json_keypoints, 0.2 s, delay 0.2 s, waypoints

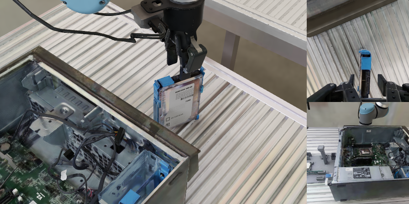R 483 374 177, 0 0 -100, -92 38 0, 43. Camera 825 -116 729, -43 52 -74, 77 64 0
{"arm": {"points": [483.2, 373.6, 297.3, 512.7, 361.5, 177.4, 454.1, 385.9, 177.3]}}

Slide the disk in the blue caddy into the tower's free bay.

{"arm": {"points": [484.3, 374.0, 280.5, 513.3, 361.7, 160.4, 454.7, 386.4, 160.6]}}
